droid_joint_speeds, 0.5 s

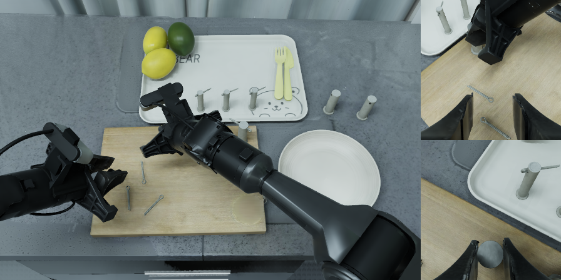R joints 50 120 -104 -16 40 25, 401 102 67, 54 35 -76, 55 -84 0, 19. L joints 2 63 -47 -47 50 67, 278 182 140, 54 -52 -66, -70 -72 0, 29. Camera 5 11 705, 51 2 -86, 3 -100 -1

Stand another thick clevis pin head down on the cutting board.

[0.00, 0.00, -0.01, 0.00, 0.01, 0.00, 0.62, 0.00, 0.00, 0.00, 0.00, 0.00, 0.00, 0.71]
